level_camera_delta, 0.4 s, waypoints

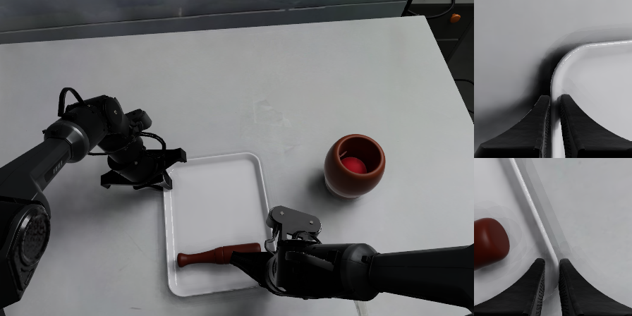R 66 721 165, -4 98 21, 95 10 -28, 11. L -139 727 336, 38 92 3, 91 -38 13, 8. Camera 745, 0 88 47, 100 0 0

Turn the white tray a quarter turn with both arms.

R503504490500508497489 L512499508502507501492
